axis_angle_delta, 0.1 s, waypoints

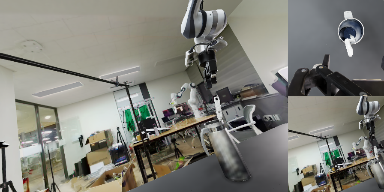R 649 49 387, 0 28 -96, 95 -29 -8, 84. Camera 122 390 336, 98 -4 21, 3 -95 -32

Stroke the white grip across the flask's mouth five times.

done
